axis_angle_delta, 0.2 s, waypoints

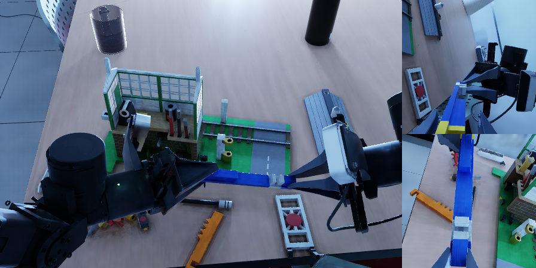R 315 -131 121, 12 91 -40, 96 0 29, 12. L 305 6 152, 41 -90 -16, -25 -28 93, 33. Camera -55 22 601, 70 -2 -72, -3 -100 0

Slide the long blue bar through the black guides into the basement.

right position: -0.1 0.1 0.1; rotation: 0.70 0.20 0.68 0.8; gripper: 0.0
left position: 0.0 0.0 -0.1; rotation: 0.37 -0.72 -0.59 0.1; gripper: 3.5
